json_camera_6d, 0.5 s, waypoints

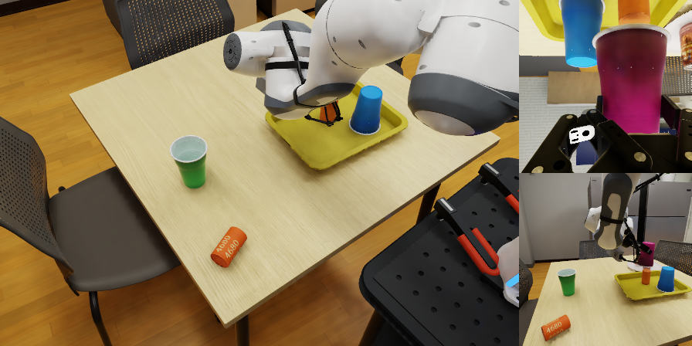R 181 -267 1074, 68 -9 73, -62 -59 52, 67. Camera 836, -1 -66 -75
{"arm": {"position": [0.181, -0.267, 1.074], "rotation": [-0.384, 0.803, 0.456, -0.621, -0.590, 0.516], "gripper": 0.067}}

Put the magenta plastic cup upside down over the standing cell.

{"arm": {"position": [0.183, -0.271, 1.099], "rotation": [-0.315, 0.790, 0.526, -0.611, -0.593, 0.525], "gripper": 0.067}}
